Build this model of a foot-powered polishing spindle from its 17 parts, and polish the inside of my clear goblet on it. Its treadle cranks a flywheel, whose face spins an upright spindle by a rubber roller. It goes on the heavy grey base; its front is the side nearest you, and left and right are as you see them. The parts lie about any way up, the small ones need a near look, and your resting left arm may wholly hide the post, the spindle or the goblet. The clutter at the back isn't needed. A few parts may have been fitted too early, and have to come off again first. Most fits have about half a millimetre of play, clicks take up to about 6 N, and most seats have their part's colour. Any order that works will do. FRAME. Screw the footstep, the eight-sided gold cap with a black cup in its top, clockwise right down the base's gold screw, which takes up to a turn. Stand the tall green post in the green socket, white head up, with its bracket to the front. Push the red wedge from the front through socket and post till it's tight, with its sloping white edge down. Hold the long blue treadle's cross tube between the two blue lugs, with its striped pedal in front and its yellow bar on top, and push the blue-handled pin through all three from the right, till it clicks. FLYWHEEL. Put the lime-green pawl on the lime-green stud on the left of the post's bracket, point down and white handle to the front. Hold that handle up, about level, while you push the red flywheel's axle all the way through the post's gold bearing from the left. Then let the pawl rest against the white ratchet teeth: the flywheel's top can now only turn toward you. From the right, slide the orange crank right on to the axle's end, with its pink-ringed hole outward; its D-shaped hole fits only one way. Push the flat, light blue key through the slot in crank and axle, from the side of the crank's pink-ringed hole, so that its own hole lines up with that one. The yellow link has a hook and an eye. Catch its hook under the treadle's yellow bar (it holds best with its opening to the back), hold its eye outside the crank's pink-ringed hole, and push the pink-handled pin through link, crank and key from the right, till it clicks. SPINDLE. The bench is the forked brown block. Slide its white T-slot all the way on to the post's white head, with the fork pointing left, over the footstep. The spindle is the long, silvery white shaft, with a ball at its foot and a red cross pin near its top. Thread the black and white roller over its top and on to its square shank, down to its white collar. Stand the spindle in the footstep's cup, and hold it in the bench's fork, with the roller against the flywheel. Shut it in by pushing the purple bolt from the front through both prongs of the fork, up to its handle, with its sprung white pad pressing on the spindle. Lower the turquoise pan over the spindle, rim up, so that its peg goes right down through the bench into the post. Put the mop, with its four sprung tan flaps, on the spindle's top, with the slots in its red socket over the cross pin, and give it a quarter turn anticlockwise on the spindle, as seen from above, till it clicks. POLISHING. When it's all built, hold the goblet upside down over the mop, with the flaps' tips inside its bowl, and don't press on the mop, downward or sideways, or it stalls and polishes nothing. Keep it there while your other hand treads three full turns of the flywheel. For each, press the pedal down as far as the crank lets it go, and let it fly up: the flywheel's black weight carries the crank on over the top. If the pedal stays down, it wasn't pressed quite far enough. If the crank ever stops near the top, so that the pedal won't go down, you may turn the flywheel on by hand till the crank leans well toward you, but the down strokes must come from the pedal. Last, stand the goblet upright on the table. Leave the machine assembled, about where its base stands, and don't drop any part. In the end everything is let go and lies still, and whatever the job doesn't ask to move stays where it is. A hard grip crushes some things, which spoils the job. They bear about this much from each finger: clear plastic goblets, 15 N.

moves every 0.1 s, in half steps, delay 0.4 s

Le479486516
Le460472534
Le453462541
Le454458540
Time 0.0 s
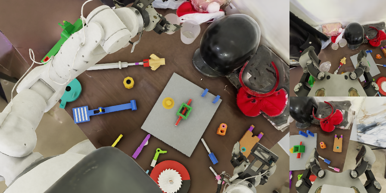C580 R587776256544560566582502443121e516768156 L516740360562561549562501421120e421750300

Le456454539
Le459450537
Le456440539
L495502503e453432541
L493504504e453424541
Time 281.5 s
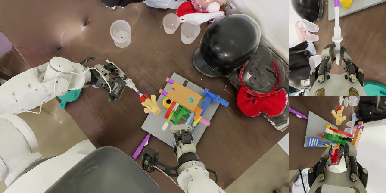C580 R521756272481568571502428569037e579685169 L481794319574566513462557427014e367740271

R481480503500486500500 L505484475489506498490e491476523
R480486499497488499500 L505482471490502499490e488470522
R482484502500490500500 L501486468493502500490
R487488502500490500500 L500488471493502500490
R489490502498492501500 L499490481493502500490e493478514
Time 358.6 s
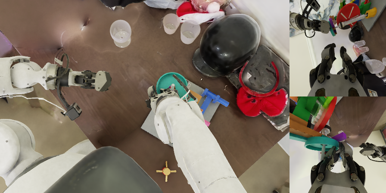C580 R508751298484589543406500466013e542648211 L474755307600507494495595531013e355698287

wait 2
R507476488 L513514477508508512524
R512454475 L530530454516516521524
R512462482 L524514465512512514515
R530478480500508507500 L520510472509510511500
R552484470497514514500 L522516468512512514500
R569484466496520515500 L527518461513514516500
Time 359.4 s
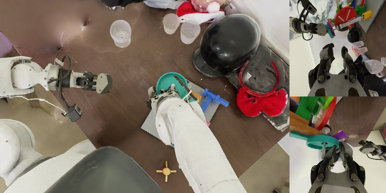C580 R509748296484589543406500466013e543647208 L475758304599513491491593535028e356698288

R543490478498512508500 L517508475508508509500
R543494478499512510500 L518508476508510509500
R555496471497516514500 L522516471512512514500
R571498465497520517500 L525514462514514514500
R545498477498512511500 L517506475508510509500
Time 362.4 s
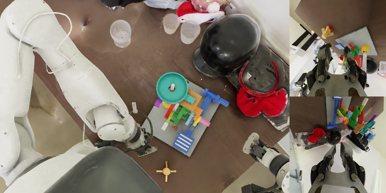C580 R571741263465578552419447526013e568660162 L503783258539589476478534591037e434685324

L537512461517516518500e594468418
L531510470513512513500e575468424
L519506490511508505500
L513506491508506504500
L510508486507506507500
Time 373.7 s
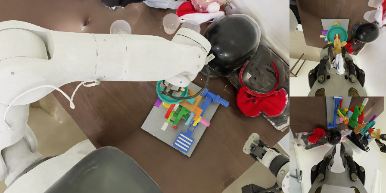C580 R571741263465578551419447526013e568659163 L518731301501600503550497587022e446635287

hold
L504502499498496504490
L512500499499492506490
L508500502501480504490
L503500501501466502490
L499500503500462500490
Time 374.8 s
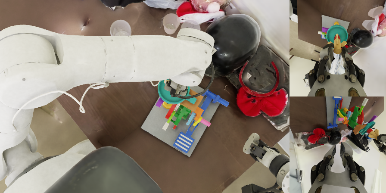C580 R571741263465578551419447526013e568659163 L520731301499600502526498596022e450636286

L498500501499462503490
L498500501499462503490
L499500503501462502490
L498500501501462502490
L497500499500462500490
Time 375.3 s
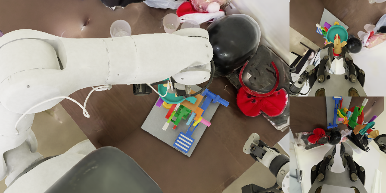C580 R571741263465578551419447526013e568659163 L520731301498600501490499600022e451636284

L498500501500462500490
L498500501501462502490
L498500501501462502490
L498500501500462500490
L499500503500462500490
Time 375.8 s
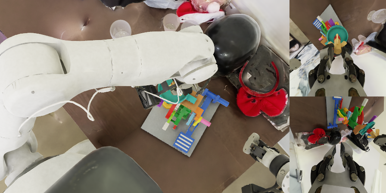C580 R571741263465578551419447526013e568659163 L520731301497600500456499590022e453636282

L498500501501462502490
L498500501501462502490
L498500501500462500490
L498500501500464500490
L498500501501464502490
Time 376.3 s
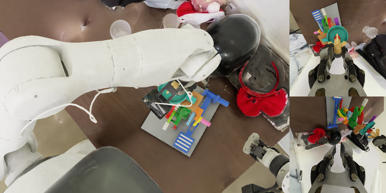C580 R571741263465578551419447526013e568659163 L520731301496600499427498568022e453636281

L498500501501462502490
L498500501500478500490e511498476
Le510498479
hold
hold
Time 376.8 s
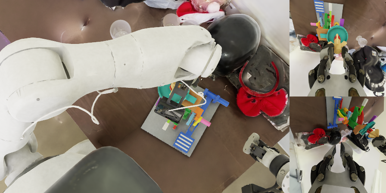C580 R571741263465578551419447526013e568659163 L520731301496600497408498539022e454636280

hold
hold
L499500498500500500514
L500500500500500500510
L500500500500500500508
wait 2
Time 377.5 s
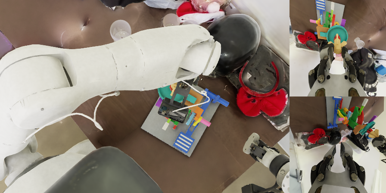C580 R571741263465578551419447526013e568659163 L520731302497600497406498533023e455635278

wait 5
L503472501
L503442501
L494450513496490491500
L482474527491478482500e461478495
L464498533487472480540e453478502
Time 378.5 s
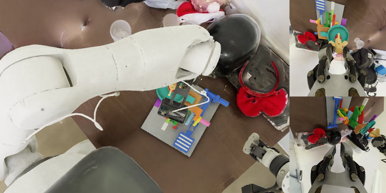C580 R571741263465578551419447526013e568659163 L520731301496600497406497534031e454635277

L462506537488472479540
L460512534486472478540
L461514531486472478539
L459518529486474478527
L461520528486474478513
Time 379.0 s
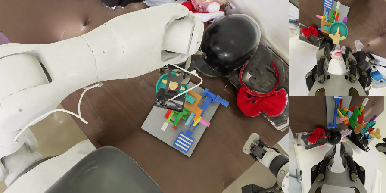C580 R571741263465578551419447526013e568659163 L517724306510599490403512519053e446631277

L461524528484472479500
L462526530483472478500
L462528530483474478500
L461530528483474478500
L463532527483474478500
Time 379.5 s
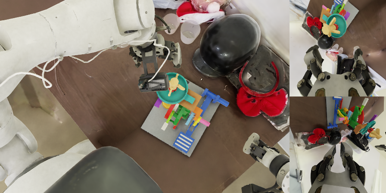C580 R571741263465578551419447526013e568659163 L509727314534593483406533493102e430630286

L462534525481474479500e452524532
L463536524481474479500e454528533
L463540524481474479500
L465542523481474479500
L466542525482474476500
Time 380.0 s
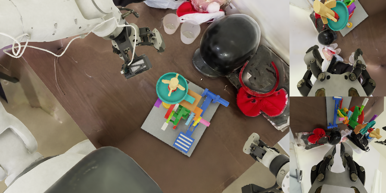C580 R571741263465578551419447526013e568659163 L500734322557580481420549467102e416634295

L466546525482474476500
L467548522480476477500
L468548521478476478500
L469546523480476477500
L469548523480476477500
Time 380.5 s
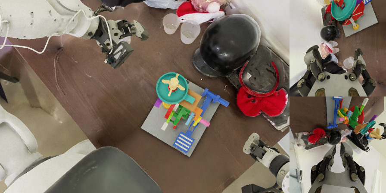C580 R571741263465578551419447526013e568659163 L493743329577563486442558443102e404644304

L469550523480476477500
L471552524480474477500
L472552523478476478500
L472552523478476478500
L473554525480476477500
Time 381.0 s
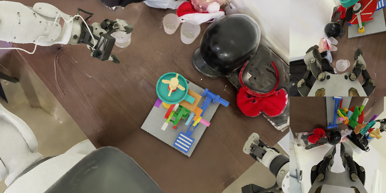C580 R571741263465578551419447526013e568659163 L486753336590542494469556424102e392661313

L472556523480476477500
L471558524478474478500
L471562522478476481500
L471568514476478482500
L471570514477478484500
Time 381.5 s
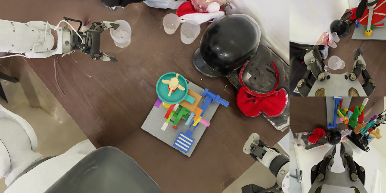C580 R571741263465578551419447526013e568659163 L479765342597522509498545411102e383683316

L473572513477478484500
L476564514480480484500
L481556510482484488500
L485546510486486490500
L492526503492494496500e491532489
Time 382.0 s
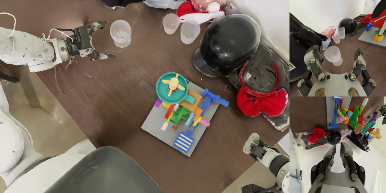C580 R571741263465578551419447526013e568659163 L472778350595507529527525407102e390698321

L494520502492496496500e484526487
L489516512493490493500
L492520506494492494500
L495518503494494494500
L495514503495494496500
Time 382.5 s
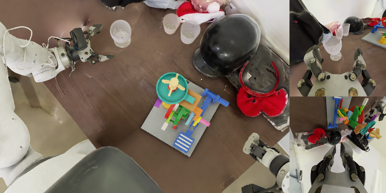C580 R571741263465578551419447526013e568659163 L468789353592502540539511409102e395711321

L497514502495496496500e488518489
L497514502495496496500e485518488
L491514508493492497500
L493510504496496498500
hold
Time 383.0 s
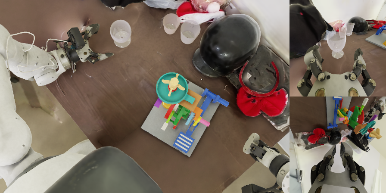C580 R571741263465578551419447526013e568659163 L466793355589500545545505411102e396715319

hold
hold
hold
L525498509
L549498523
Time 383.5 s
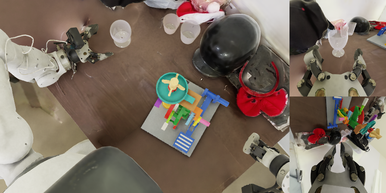C580 R571741263465578551419447526013e568659163 L465795356588500548548502412102e395718318

L562496531
L557496532502498499500
L535496520
L527496516e501506497
L527500518e501508497
L516498513500498500495
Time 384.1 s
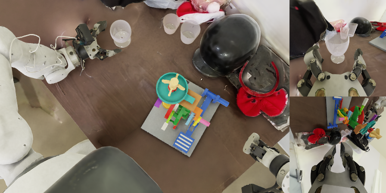C580 R571741263465578551419447526013e568659163 L474795360587500548548501413102e398720319

L505500504500500500495
L500500500500500500494
L500500500500500500494
L500502500500500500494
L500502500500500500494
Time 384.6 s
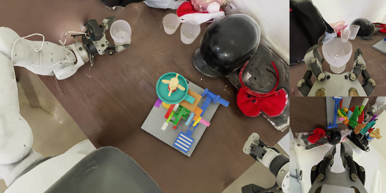C580 R571741263465578551419447526013e568659163 L480794364587499549549501413099e401721319

L500500500500500500494
L500498500500500500494
L500500500500500500494
L499500503500500500494
L499500503500500500495
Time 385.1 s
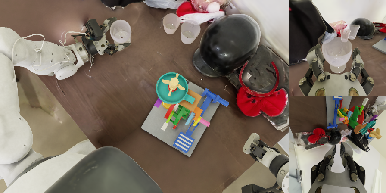C580 R571741263465578551419447526013e568659163 L481795364587499549549501413089e401722319

hold
hold
hold
hold
L500500500500500500495
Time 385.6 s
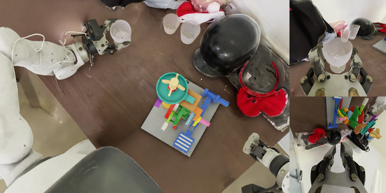C580 R571741263465578551419447526013e568659163 L480795364587499549549501413080e401722319

L500500500500500500495
L500500500500500500495
hold
hold
L500500500500500500507
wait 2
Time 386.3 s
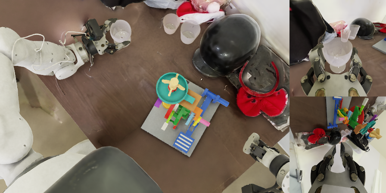C580 R571741263465578551419447526013e568659163 L480795364587499549549501413078e401722319

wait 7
L500484500
L500470500
L498462501
L500462500
L500476500
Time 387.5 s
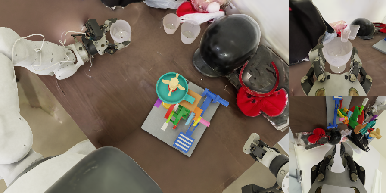C580 R571741263465578551419447526013e568659163 L480795364587499549549501413078e401722319

L500492500
hold
hold
hold
hold
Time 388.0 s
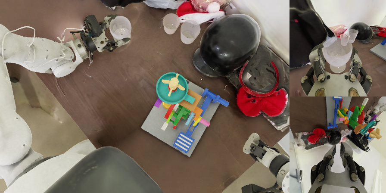C580 R571741263465578551419447526013e568659162 L481787364587499549549501413078e396715320

R481524501496514508487 L506494477484498501500
R462548501493528514487 L513488455467496498500
R468538495494518509500 L512486468478496496500
R468536495494518509500 L510480472477496498500
R462546501494530513500 L512474468467494498500
R466536496495518511500 L512474475478498496500
R467538493495518511500 L513474477479498497500
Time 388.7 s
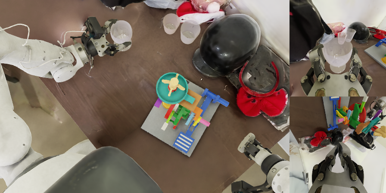C580 R567746263467578553425444536000e568660162 L482786359586505550550490414078e393712319

R464548500494530513500 L513470472468494499500
R463538495493516512500 L513470477479496497500
R463536495494516509500 L513466480478496496500
R461546502493530512500 L512468475467494500500
R463536495493518512500 L514466481479498497500
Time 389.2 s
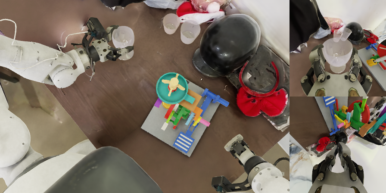C580 R560756264473577557440440553000e569662162 L484783352584518551554470421078e387706318

R463536495495516511500 L513462484479498497500
R462546501494528513500 L510464479467494500500
R463538495493518512500 L512464485481496496500
R463538495494518509500 L513464484481498496500
R460548500493528512500 L510464479467496500500
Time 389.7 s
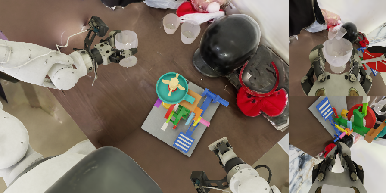C580 R552765264477578558458438566000e572666166 L487777347582529549557453432078e380700315

R462538494493516512500 L513462487480498499500
R463536495495516511500 L512460489482498498500
R461546502494530513500 L511462481468498499500
R463538495493518512500 L512462489482498498500
R463538495493516512500 L512462492480498499500
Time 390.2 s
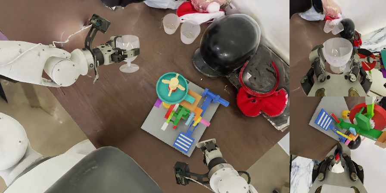C580 R544775264482579559479439576000e575672172 L489770342580542543559438449078e374696311

R460548500493528512500 L511462483467498500500
R465536497494518509500 L512462492482498498500
R479514494496502505500 L512462492482498498500
L511462483467498498500
L516446485465498497500
